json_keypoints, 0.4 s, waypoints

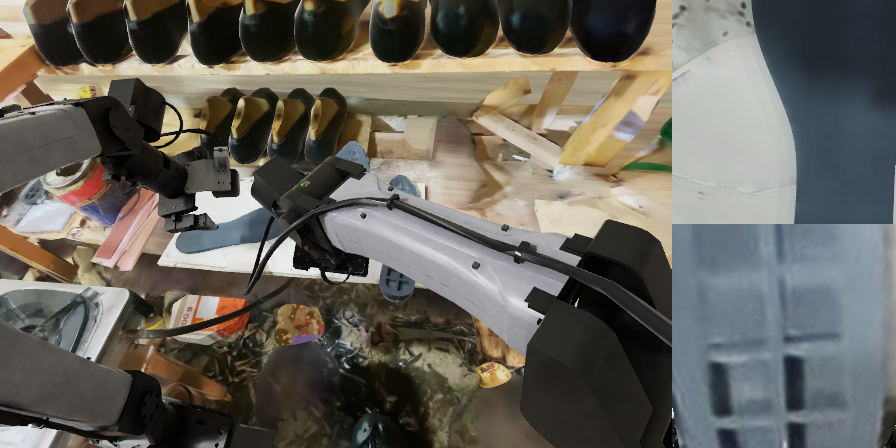R 291 111 58, 28 7 -96, 6 -100 -6, 66. L 347 353 98, 29 -13 -95, -92 -29 -24, 93. Camera 42 1 556, 53 21 -82, 21 -97 -11
{"right": {"points": [257.7, 102.7, 173.5, 288.4, 154.0, 60.9, 293.7, 68.5, 56.1]}, "left": {"points": [312.4, 368.3, 212.0, 295.0, 336.2, 84.4, 399.9, 369.2, 112.1]}}

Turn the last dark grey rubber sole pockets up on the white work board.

{"right": {"points": [251.5, 104.1, 175.5, 275.3, 135.3, 59.9, 279.2, 89.8, 57.4]}, "left": {"points": [310.4, 374.8, 211.7, 290.5, 341.1, 84.7, 395.7, 377.0, 109.9]}}
